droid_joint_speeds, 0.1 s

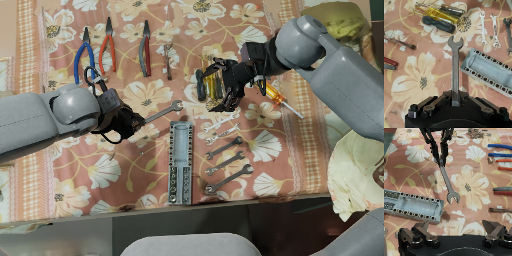R joints 34 33 -68 94 43 -21 -67, 466 -94 137, -6 58 -81, 99 15 3, 89. L joints -71 -58 120 -116 -102 24 7, 415 70 90, 18 -40 -90, -91 -42 0, 12. Camera 112 -40 1167, 25 -1 -97, -5 -100 0

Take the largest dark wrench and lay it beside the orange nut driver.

[-0.05, 0.63, -0.01, -0.24, -0.10, 0.11, -0.14, 0.00, 0.00, 0.00, 0.00, 0.00, 0.00, 0.00, 0.00, 1.00]
